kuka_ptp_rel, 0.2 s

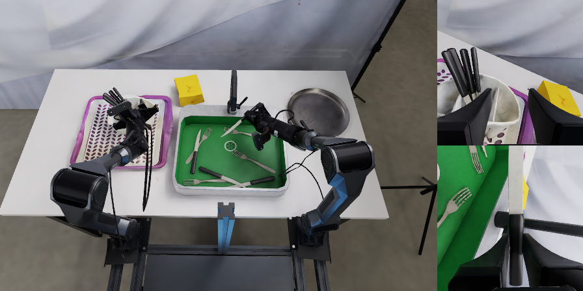R joints 16 101 -39 -53 -42 -60, 391 -120 146, 66 64 -38, 27 27 93, 15. L joints -17 88 -35 -45 -35 15, 412 286 195, 93 18 -32, 27 -93 26, 42. Camera -170 3 974, 47 -1 -88, -2 -100 0

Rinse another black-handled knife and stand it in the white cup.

R: PTP_REL {A1 3.75, A2 -1.41, A3 2.02, A4 5.29, A5 1.08, A6 -2.82}
R: GRIP(0.0)
L: PTP_REL {A1 -0.32, A2 -2.07, A3 -1.89, A4 1.05, A5 8.00, A6 0.14}
L: GRIP(41.7)
